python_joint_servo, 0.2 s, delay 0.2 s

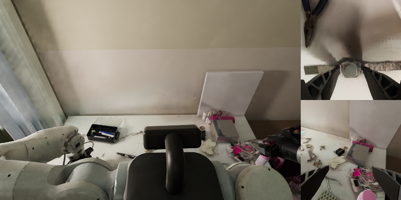R joints -145 -61 169 -130 36 44 62, 252 -405 245, 76 30 -58, 38 -93 1, 80. L joints 112 11 -78 -116 12 -5 -54, 265 379 20, -1 2 -100, -81 58 2, 42. Camera -191 43 876, 75 1 -67, -1 -100 -1
right.servo_j([-2.532, -1.061, 2.944, -2.275, 0.634, 0.764, 1.086])
right.gripper.move(0.080)
left.servo_j([1.950, 0.191, -1.354, -2.021, 0.201, -0.084, -0.941])
left.gripper.move(0.042)

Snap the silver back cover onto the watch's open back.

left.servo_j([1.867, 0.270, -1.272, -2.049, 0.143, -0.090, -0.903])
left.gripper.move(0.044)
